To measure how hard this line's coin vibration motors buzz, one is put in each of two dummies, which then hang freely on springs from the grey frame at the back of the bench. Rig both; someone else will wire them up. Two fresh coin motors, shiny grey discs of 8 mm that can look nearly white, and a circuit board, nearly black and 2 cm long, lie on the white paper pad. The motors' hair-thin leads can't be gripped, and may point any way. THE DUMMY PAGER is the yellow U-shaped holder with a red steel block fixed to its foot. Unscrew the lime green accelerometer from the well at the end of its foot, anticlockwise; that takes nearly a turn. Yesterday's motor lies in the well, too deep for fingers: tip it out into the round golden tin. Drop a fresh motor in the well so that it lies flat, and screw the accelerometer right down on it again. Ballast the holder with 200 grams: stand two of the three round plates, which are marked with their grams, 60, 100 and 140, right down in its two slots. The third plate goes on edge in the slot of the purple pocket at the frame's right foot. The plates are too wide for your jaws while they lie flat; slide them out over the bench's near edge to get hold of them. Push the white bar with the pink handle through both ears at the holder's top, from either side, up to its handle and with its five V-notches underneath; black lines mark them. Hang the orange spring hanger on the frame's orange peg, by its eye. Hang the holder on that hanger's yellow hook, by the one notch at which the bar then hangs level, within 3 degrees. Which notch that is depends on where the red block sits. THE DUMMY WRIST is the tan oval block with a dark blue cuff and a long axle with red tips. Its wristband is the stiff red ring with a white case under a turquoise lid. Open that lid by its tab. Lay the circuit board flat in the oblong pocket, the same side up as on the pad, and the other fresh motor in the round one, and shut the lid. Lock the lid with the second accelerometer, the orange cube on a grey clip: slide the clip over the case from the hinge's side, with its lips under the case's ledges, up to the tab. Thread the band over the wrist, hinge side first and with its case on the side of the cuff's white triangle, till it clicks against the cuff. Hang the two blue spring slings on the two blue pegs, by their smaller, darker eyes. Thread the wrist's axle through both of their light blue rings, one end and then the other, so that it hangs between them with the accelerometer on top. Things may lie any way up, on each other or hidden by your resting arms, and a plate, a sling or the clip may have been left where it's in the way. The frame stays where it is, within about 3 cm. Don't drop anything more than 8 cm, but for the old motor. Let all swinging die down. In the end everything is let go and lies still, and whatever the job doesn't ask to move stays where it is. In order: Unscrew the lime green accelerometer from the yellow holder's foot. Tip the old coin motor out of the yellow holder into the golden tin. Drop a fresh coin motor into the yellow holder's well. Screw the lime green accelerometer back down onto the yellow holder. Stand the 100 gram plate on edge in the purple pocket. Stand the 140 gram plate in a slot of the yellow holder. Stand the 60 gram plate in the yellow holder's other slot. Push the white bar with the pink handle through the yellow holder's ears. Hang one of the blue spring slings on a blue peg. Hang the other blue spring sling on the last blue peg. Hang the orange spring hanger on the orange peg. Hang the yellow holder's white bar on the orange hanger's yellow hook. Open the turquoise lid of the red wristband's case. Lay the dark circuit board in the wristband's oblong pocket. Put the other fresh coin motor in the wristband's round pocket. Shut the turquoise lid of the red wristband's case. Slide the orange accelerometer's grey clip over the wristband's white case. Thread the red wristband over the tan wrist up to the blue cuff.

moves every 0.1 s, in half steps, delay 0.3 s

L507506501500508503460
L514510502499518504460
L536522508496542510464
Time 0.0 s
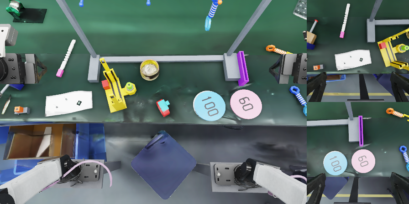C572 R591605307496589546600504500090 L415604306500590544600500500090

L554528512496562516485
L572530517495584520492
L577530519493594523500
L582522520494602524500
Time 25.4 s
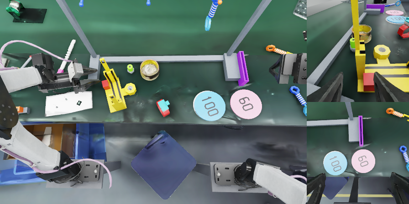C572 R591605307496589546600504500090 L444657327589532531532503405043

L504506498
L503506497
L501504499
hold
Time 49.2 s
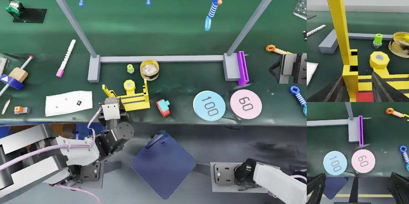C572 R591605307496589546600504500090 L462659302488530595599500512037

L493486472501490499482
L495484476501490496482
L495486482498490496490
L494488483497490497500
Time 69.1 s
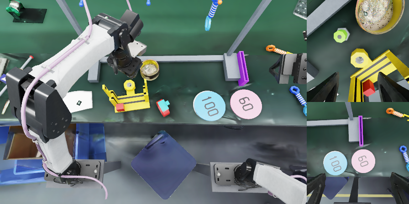C572 R591605307496589546600504500090 L475651329501600504584501445054

L491512522489526506500
L492526509489518506500
L490534499489512506500
L491540498490508505500
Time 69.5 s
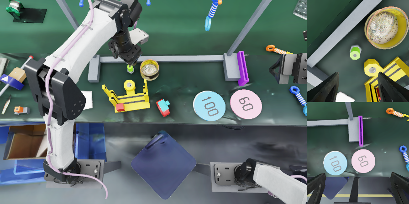C572 R591605307496589546600504500090 L475649340501600504575502434054

L494540503492506503500
L494536503494504503500
L494540503494502503500
L494542503
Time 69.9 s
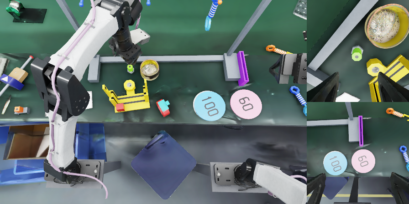C572 R591605307496589546600504500090 L475650341499600501571502429054

L496542504
L497534506
L498526509
L498522509
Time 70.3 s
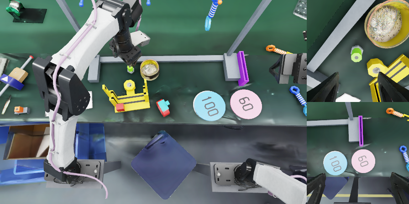C572 R591605307496589546600504500090 L475653340498600500570501428054

L499522507
L497522506
L497522506
L497520503
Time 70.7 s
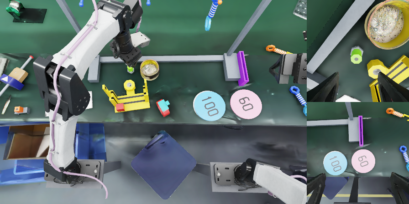C572 R591605307496589546600504500090 L475654341498600500570501428054

L497512500
hold
hold
hold
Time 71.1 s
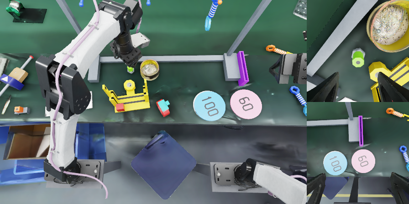C572 R591605307496589546600504500090 L474657342498600499570501428054

L501496499
L501496499
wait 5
L501506501
L501516501501500499500
L503526503
L503528506
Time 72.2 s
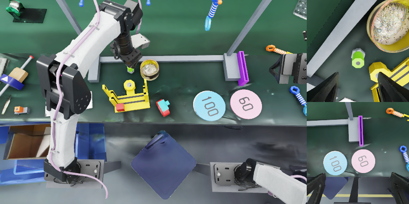C572 R591605307496589546600504500090 L474658341498600498570501428054

L505514510504498496500
L506512511507498495500
L505510510506498497500
L505508507
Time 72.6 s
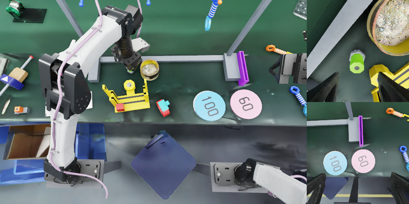C572 R591605307496589546600504500090 L474663340497600497570500428054

L505502510504500496500
L505506507
L503510506
L502510504
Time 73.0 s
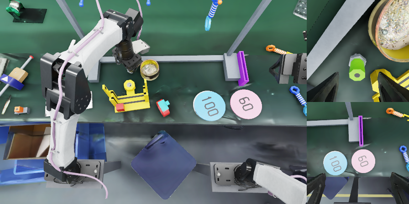C572 R591605307496589546600504500090 L474665341497600498570500428054

L503508506
L503504506
L502500504
L503498506
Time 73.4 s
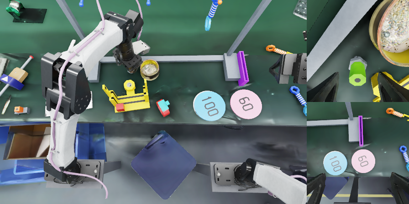C572 R591605307496589546600504500090 L474667341498600498570500428054

L502498504
L502498504
L500498503
hold
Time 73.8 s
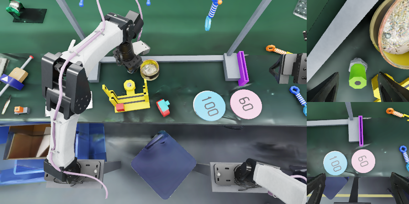C572 R591605307496589546600504500090 L474668341498600499570501428054

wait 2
L501498501501500499460
L503498500501500499460
L503498500500500500463
L501498499500500500478
L501498499500500500479
L501498499500500500479
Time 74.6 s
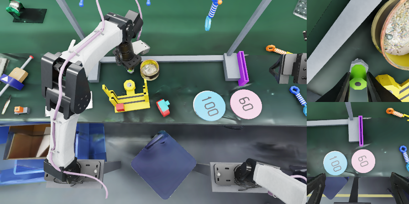C572 R591605307496589546600504500090 L474668342498600499570501429022

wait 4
L503486500
L501474501501500499490
L500450500
L501428501
L501418482504496498490
L499422456501492499490
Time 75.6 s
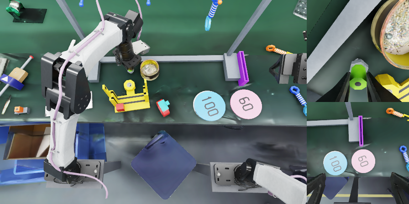C572 R591605307496589546600504500090 L474667342498600499570501429022

L495442425497488500490
L498460414496484502490
L503478416497484500490
L508486447500486500490
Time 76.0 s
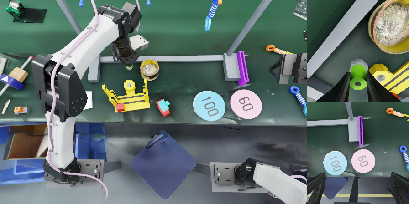C572 R591605307496589546600504500090 L473658340499600501571501430022

L508494464504488498490
L509498476506488497490
L506500476504490498490
L508502488506492497490
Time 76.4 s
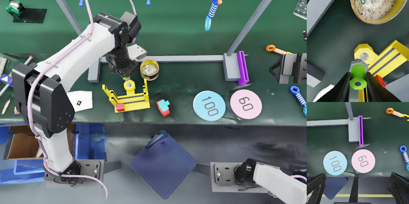C572 R591605307496589546600504500090 L472654326497600497575500434022

L509506502506494497490
L506506505506496497490
L507508507504498498490
L507510504
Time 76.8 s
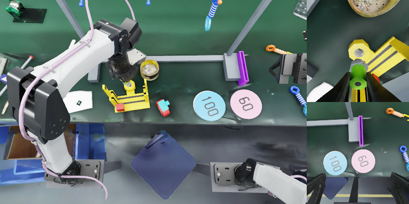C572 R591605307496589546600504500090 L472656322497600497577500437022

L507512504
L506514503
L506514503
L506510503
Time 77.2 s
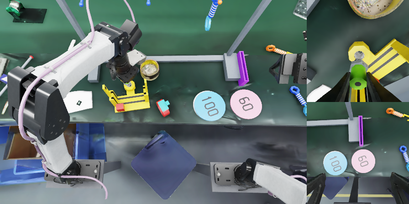C572 R591605307496589546600504500090 L473657322498600498578501437021

L506508503
L504506501
L503506500
L503506500
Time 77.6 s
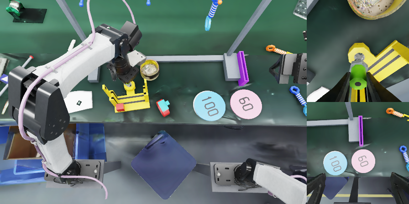C572 R591605307496589546600504500090 L473659323498600499578501437021

L503504500
L503504500
L503504500
L501504499
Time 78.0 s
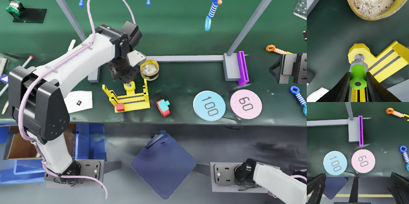C572 R591605307496589546600504500090 L473659323498600499578501437021

hold
hold
hold
hold
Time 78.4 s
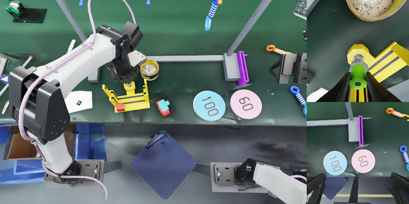C572 R591605307496589546600504500090 L473659323498600499578501438021

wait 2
L500506500
L500510500
L499512499
L499516499
L500516500
L501514501
L501514501500488500490
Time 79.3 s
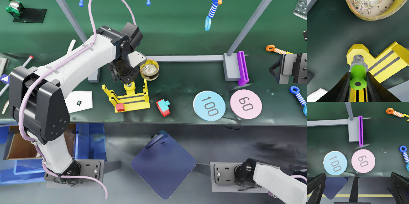C572 R591605307496589546600504500090 L473660322498600499578501438021

L501514501500478500490
L500510500500456500490
L500510500499438499490
L501510499499424499490
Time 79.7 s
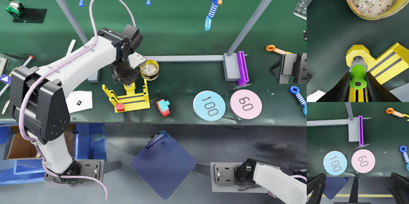C572 R591605307496589546600504500090 L473662322498600499580501440021

L501510499499418499490
L501510499499414499490
L503512497499412499490
L503510497497412497490
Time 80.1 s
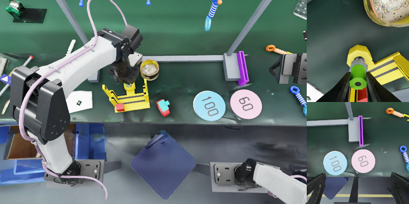C572 R591605307496589546600504500090 L473662322498600499593502464021

L503508497497412497490
L503508497497412497490
L503508497496410499490
L503508497496410499490
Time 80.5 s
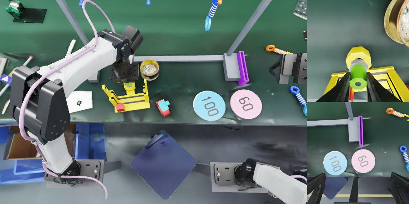C572 R591605307496589546600504500090 L473663323499600500600501504021

L503506497497412497490
L503506497499418499490
L503506497499422499490
L504504498499432499490
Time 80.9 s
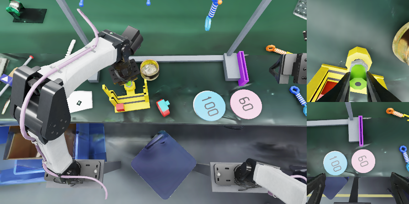C572 R591605307496589546600504500090 L473663322500600499589501545021

L504504498499440499490
L504504498499450499490
L504504498499458499490
L504504498499470499490
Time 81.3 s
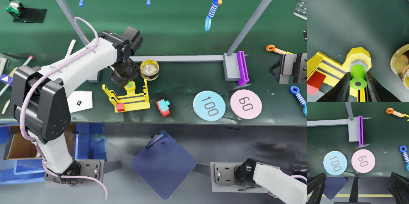C572 R591605307496589546600504500090 L473664322500600499567500574021

L504504498499478499490
L504504498497488500490
L504504498497492500490
L504504498
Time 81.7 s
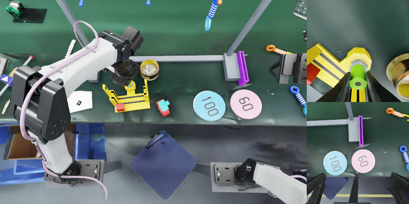C572 R591605307496589546600504500090 L473664322501600500551500586021

L504504498
L503504500
L503504500
L503504500
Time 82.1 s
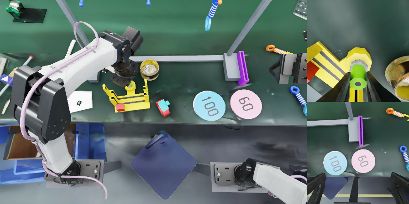C572 R591605307496589546600504500090 L473664322500600499547500588021

hold
hold
hold
L501504499501522499490
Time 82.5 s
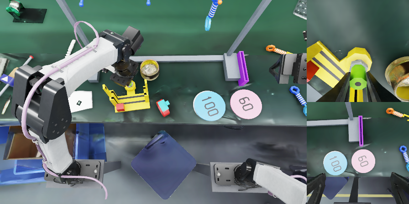C572 R591605307496589546600504500090 L473664322500600499547501588021

L501506499500544497490
L501506499500574497490
L500506497501594499490
L500506497501608499490
L500506497500614500490
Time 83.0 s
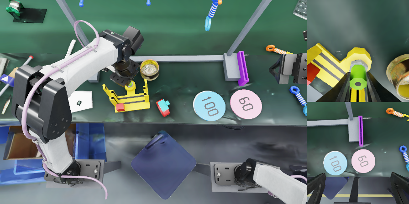C572 R591605307496589546600504500090 L473664322500600499556501583021

L500506497500618500490
L498506496500618500490
L498506496500620500490
L498506496500620500490
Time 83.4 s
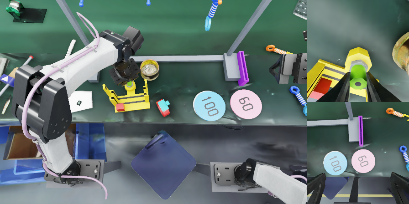C572 R591605307496589546600504500090 L473664322500600499588501548021

L498506496500620500490
L496506496500620500490
L496506496500622500490
L496506496501622501490
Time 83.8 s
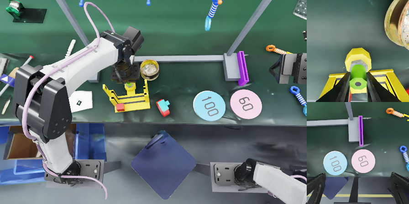C572 R591605307496589546600504500090 L474664323499600499600501495021

L496506496501620501490
L494506495501618501490
L494506495501612501490
L493506496501608501490
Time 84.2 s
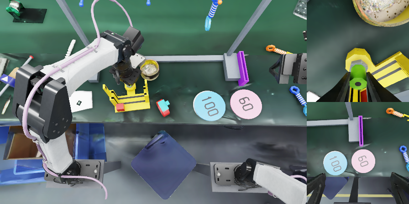C572 R591605307496589546600504500090 L474664323499600499582500443021

L493506496501598501490
L493506496501590501490
L493506496501578501490
L493506496501570501490
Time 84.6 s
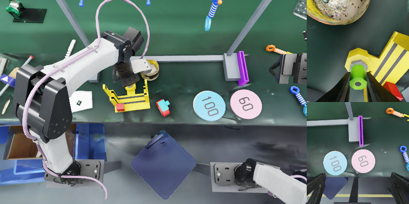C572 R591605307496589546600504500090 L475665322499600500543500410021

L491504498501558501490
L491504498501548501490
L491504498500536500490
L491504498500526500490
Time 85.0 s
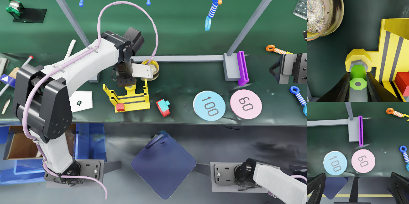C572 R591605307496589546600504500090 L475665322499600500508500400021

L491504498500518500490
L493504499500512500490
L491504498500506500490
L491504498
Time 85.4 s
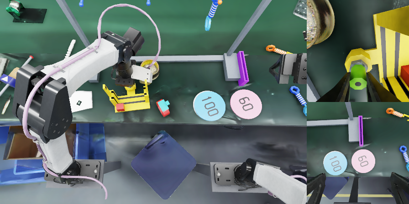C572 R591605307496589546600504500090 L475665322499600500492500400021

L493504499
L493504499
L491504498
L493504499
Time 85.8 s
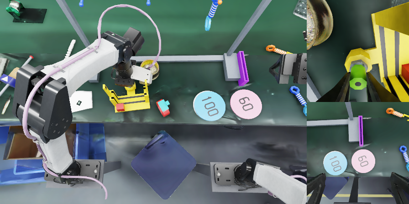C572 R591605307496589546600504500090 L475665322499600500489500401021

L493504499
L493504499
L493504499
L493504499
L493504499
L493502499
L496502499
L497500500
L499500499499502501490
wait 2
L499500499499502501515
L499500499499502501515
L499500499499502501514
L499490501
L497484503
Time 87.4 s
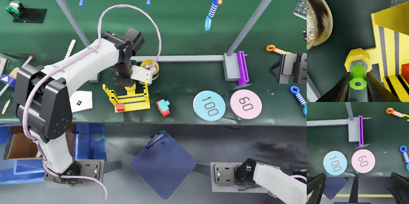C572 R591605307496589546600504500090 L475665322499600500489500401028

L499484504
L497484503504490498500
L497486503504482498500
L497486503503456500500
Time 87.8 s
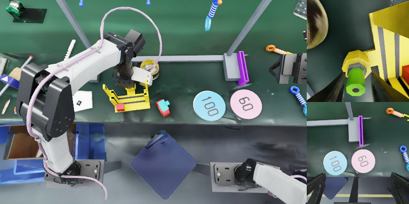C572 R591605307496589546600504500090 L475667321498600499488498401035

L497486503503434500500
L497486503503410500500
L499488504503392500500
L499488504504382498500
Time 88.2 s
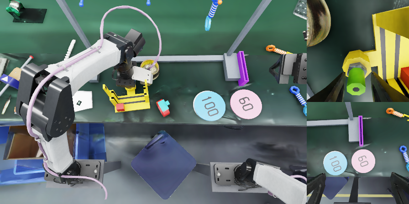C572 R591605307496589546600504500090 L475667321498600498497498400035

L499488504504378498500
L499488504504380498500
L499488504504384498500
L499488504504394498500
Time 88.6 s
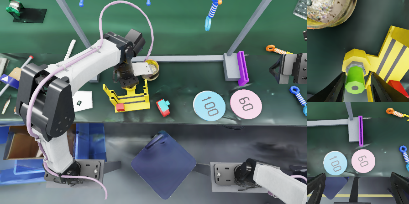C572 R591605307496589546600504500090 L475667321497600497543499410035

L499488504504404498500
L499488504504416498500
L499488504504426498500
L500488503504438498500
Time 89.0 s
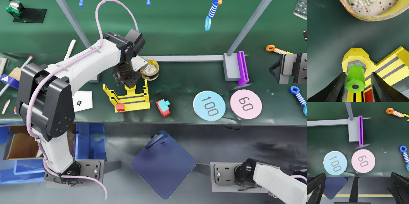C572 R591605307496589546600504500090 L474667322498600497582500443035

L500488503504446498500
L500488503504460498500
L502488504504470498500
L502488504503480497500
